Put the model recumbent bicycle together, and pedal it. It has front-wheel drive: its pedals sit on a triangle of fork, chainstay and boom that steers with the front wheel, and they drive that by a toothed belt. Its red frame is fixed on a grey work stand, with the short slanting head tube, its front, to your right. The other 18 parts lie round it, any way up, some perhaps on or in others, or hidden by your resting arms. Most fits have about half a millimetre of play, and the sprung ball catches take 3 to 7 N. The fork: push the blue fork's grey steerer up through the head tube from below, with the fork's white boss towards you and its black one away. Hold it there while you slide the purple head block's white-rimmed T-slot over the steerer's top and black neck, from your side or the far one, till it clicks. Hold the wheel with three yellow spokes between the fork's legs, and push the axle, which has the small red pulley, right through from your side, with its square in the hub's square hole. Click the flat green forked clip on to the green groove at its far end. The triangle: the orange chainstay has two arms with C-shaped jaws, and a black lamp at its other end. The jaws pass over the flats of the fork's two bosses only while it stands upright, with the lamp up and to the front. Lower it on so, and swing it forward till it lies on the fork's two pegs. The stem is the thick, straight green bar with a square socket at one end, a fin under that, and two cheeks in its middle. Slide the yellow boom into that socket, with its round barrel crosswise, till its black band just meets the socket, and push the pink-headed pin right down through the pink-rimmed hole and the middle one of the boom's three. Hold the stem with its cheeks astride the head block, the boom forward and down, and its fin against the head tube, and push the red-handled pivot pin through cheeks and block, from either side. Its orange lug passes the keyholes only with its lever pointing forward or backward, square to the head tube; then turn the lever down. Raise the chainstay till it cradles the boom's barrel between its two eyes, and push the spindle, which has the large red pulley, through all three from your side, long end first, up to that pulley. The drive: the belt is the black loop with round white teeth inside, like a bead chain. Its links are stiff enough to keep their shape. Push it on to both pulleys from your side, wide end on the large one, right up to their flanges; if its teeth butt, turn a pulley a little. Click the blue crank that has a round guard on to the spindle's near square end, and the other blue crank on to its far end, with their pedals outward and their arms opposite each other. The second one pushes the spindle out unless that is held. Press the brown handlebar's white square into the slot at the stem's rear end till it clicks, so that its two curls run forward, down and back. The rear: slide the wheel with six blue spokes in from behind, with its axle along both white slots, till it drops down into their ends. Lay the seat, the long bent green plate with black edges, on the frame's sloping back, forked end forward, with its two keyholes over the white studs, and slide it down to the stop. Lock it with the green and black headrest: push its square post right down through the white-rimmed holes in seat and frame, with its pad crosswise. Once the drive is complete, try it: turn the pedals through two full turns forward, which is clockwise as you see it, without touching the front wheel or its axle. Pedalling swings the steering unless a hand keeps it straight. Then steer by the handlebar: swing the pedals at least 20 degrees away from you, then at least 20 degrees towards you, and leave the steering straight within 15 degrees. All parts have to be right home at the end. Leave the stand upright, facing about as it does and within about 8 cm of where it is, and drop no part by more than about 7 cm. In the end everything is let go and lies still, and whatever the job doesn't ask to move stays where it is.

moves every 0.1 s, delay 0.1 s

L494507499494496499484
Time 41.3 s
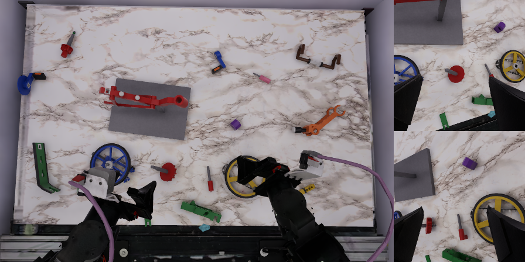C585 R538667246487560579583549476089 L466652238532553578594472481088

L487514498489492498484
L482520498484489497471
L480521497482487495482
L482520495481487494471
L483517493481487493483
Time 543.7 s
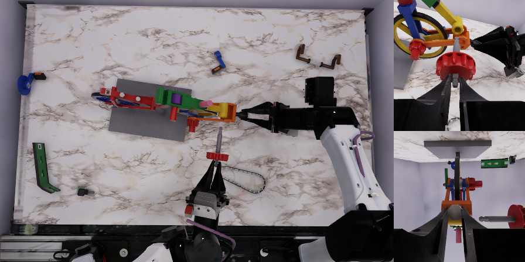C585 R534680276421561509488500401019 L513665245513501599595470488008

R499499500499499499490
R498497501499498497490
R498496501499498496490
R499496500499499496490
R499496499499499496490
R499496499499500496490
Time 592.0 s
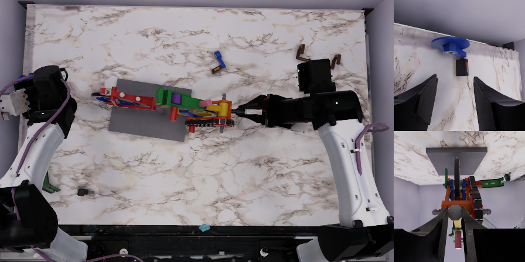C585 R531670277441581504490498401019 L380696301416542533504443582046

L496502494498498501500
L496502494497498501500
L496502494497498501500
L496502494497498501500
L496501494497498501500
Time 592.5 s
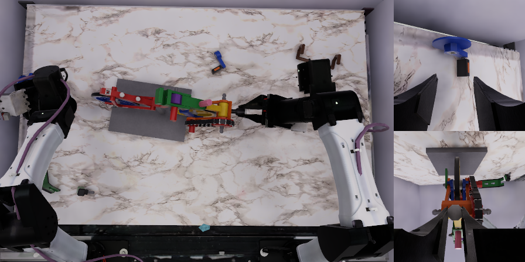C585 R531670277441581504490498401019 L380697301416543533504444582046

L497501495498498501500
L498500496
L498499498
L498499498
L499498499
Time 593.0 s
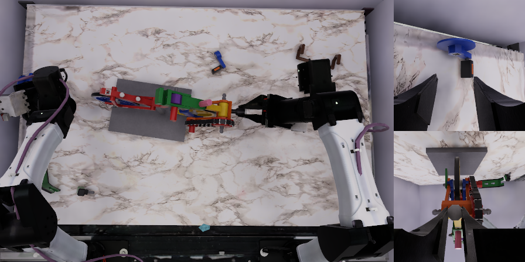C585 R531670277441581504490498401019 L379697300416543531503445584046

hold
hold
hold
hold
hold
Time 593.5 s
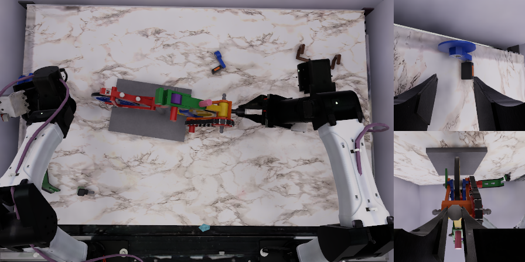C585 R531670277441581504490498401019 L379697300415543531503445584046

L493503503499500501500
L486506505
L482507506498499502500
L481508505
L485505506
L489502507
L490501508
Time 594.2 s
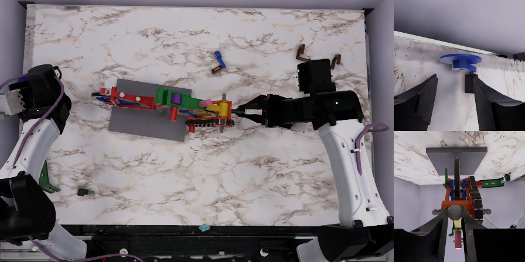C585 R531670277441581504490498401019 L373700301413542527501447585046

L492500508
L492502507
L493502507500503500500
L495503507500503499500
L497502507501504499500
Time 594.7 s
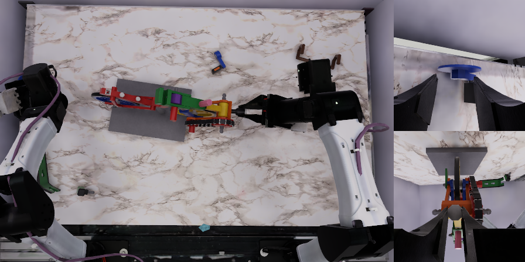C585 R531670277441581504490498401019 L370701301413541526501447585046

L500501507501504499500
L501501506501504499500
L502502505500504499500
L502502504500504499500
L502502504500503499500
